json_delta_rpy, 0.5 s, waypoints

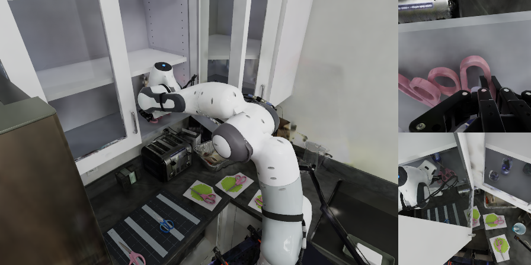R 765 122 508, 46 8 -88, -15 99 1, 9. Camera -211 460 1067, 71 -46 -54, -55 -84 0

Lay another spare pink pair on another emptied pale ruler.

{"arm": {"position": {"x": -19.6, "y": -1.9, "z": 5.5}, "rotation": {"roll": -1.0, "pitch": 0.9, "yaw": -0.9}, "grip": 0.00}}
